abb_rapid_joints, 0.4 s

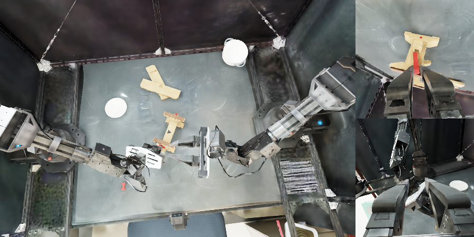R joints 31 -3 39 55 -54 -31, -108 -8 283, 17 98 3, 97 -17 -16, 26. L joints -24 9 27 46 47 57, -60 48 98, 36 -47 -81, 42 85 -31, 8. Camera -222 -22 923, 31 -2 -95, -10 -99 -2
T_ROB_R: MoveAbsJ [31.2,-2.8,39.0,54.8,-53.9,-31.3], vmax, fine, tool0;
T_ROB_R: g_MoveTo 25.6;
T_ROB_L: MoveAbsJ [-24.2,8.6,27.4,46.3,47.0,57.0], vmax, fine, tool0;
T_ROB_L: g_MoveTo 8.1;

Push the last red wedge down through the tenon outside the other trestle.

T_ROB_R: g_MoveTo 26.4;
T_ROB_L: MoveAbsJ [-24.0,9.3,27.9,46.8,46.1,56.4], vmax, fine, tool0;
T_ROB_L: g_MoveTo 0.0;
